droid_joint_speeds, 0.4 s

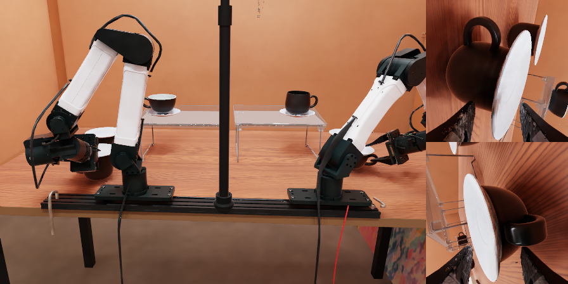R joints -62 131 83 -77 -56 -39, 265 -460 73, 60 65 -46, -32 -33 -89, 43. L joints 99 78 24 -43 63 7, 125 409 92, 89 9 -45, 44 8 89, 46. Camera -806 8 443, 95 5 -31, 5 -100 0

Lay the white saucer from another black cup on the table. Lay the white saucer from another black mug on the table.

[0.00, 0.00, 0.00, 0.01, 0.00, 0.00, 0.59, 0.00, 0.00, 0.00, 0.00, 0.00, 0.00, 0.56]
